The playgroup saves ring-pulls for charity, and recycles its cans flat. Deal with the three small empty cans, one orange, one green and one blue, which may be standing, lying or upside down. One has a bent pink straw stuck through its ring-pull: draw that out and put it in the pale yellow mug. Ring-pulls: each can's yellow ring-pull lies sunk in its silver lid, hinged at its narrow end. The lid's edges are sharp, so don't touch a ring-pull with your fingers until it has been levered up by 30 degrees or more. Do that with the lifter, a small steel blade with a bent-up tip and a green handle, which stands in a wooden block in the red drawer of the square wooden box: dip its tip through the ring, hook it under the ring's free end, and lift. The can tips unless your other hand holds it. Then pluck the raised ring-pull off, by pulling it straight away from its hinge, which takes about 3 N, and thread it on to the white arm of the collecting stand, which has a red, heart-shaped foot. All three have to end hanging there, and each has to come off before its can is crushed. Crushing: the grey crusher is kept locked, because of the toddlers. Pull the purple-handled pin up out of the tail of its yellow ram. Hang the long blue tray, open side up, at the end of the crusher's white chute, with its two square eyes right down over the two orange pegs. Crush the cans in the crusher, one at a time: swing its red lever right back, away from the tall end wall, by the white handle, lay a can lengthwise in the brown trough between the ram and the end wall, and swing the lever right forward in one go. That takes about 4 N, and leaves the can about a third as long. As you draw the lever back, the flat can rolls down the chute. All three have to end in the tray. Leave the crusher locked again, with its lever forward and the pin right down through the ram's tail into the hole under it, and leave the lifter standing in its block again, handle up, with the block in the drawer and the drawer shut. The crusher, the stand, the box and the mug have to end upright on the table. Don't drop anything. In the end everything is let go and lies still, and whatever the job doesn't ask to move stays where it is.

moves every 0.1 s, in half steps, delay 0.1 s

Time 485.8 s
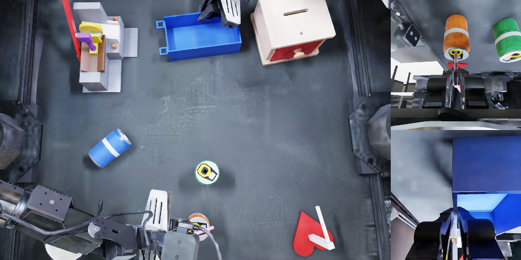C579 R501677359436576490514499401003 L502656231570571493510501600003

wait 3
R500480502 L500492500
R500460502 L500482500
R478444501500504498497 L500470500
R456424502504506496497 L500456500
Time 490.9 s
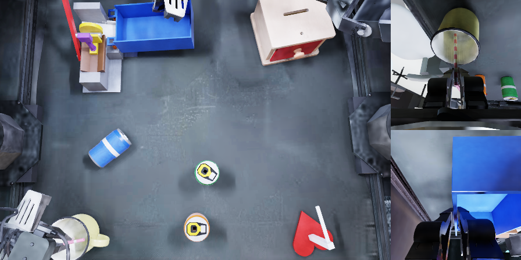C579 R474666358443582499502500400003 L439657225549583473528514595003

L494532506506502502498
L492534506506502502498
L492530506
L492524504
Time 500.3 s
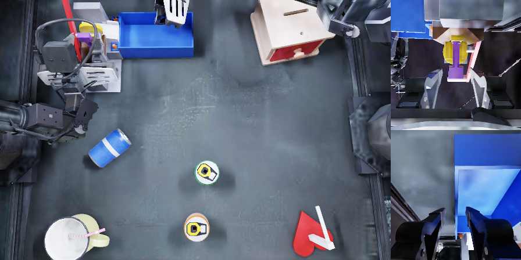C579 R475675358446584497503498400029 L439653335495522597400502494048

R538436502 L496508498
R540434504502510500500 L496506500
R540442500500518498500 L498504500
R544446492500530498500
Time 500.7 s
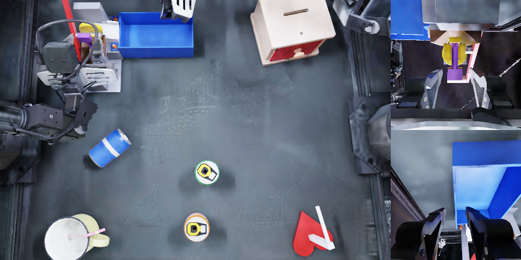C579 R479667358446584499499498400029 L439654335495522597400501494048

R551446485498536498500
R559442477500534498500
R562442469502530496500
R558448469502524496500
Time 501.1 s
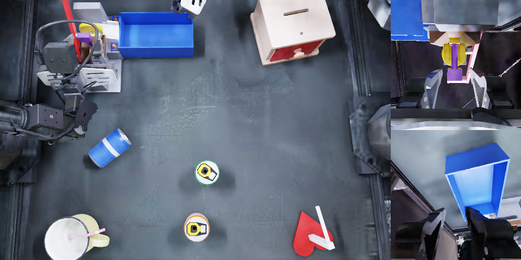C579 R488658357448585509476496403029 L439654335495522597400500494048

R560452469502522496505
R566454469500520498505
R570454469500522498500
R547470476502514498500
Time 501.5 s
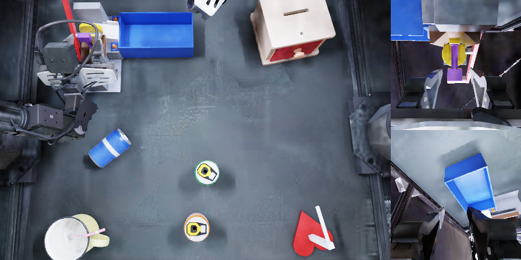C579 R500648352452586518458495409034 L439654335495522597400500494048

R549474474502512496506
R558474469500514494506
R570466467498518494500
R551476475500512496500
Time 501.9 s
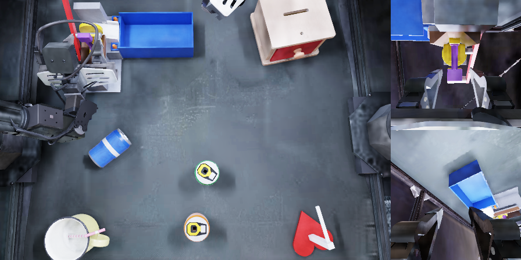C579 R509642348455586523448495415039 L439654335495522597400500494048

R553480475500512496500
R564482471500516494500
R574476468500518494500
R553486477500512494500
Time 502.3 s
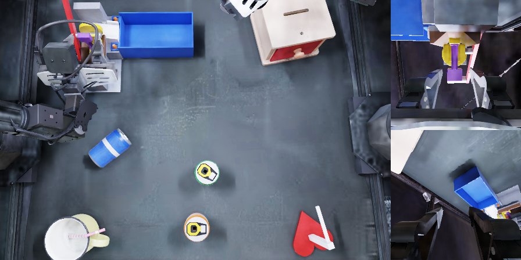C579 R517637345457587526440494420039 L439654335495522597400500494048

R555492475500512494500
R566494471498516492500
R576490466498520492500
R555498475498512494500
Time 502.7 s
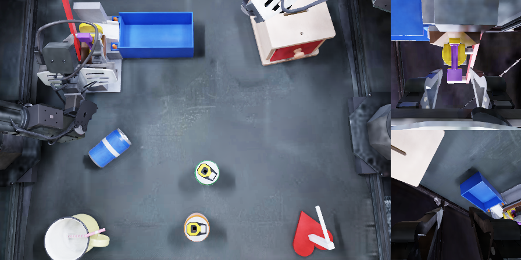C579 R529631340462587531430494429039 L439654335495522597400500494048

R557506477498514494500
R569512473498520492500
R582512468499524490500
R555514477500514492500
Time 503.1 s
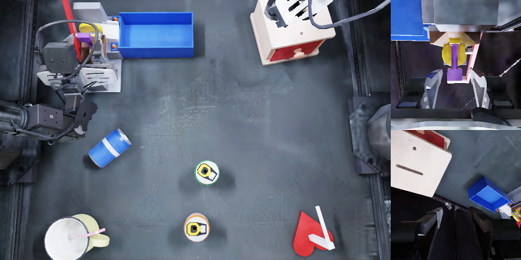C579 R540630336467588534421494439039 L439654335495522597400500494048

R553528479498514492500
R563542477499520490500
R571546474497524490500
R563562475499524490500
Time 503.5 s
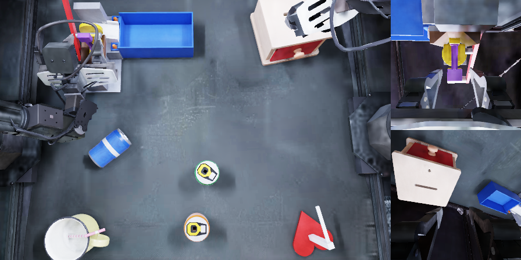C579 R550632332472588537413493450039 L439654335495522597400500494048

R557576481499524490500
R551582483499522488500
R541588488499520488500
R533592490499516490500
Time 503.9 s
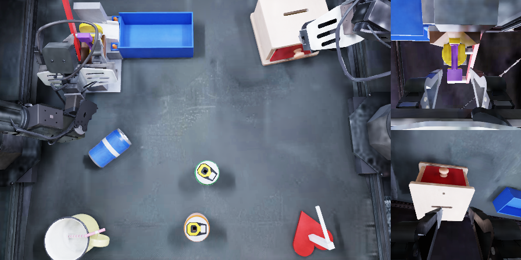C579 R558643329480589540406494467039 L439654335495522597400500494048

R524588493499512490500
R522574495501510488500
R518564497501506488500
R514560495499502488500
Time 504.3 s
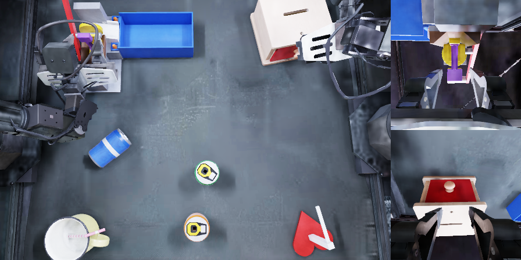C579 R561653328484590541403494476039 L439654335495522597400500494048

R512554497499502490500
R512546497499502490500
R512542497501500490500
R512540497501498490500
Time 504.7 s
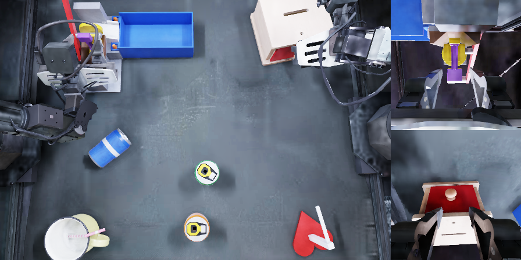C579 R561658328486590541402494479039 L439654335495522597400500494048

R514538497501498490500
R514536497499498490500
R514538497499500490500
R514532497499500490500
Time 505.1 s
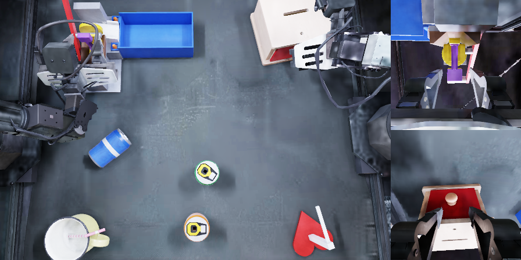C579 R561662328487590541402494481039 L439654335495522597400500494048

R514526497501498490500
R512520497501496490500
R512520497501496490500
R512520497501496490500
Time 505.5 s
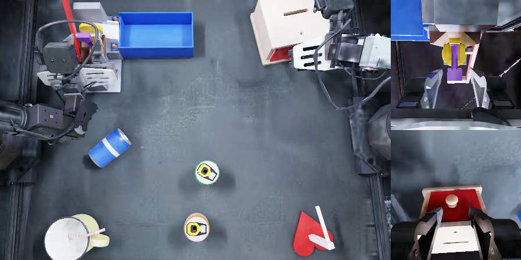C579 R561662328487590541402494481039 L439654335495522597400500494048

R512520495499496490500
R510514497498498492500
R506508498
R504506498
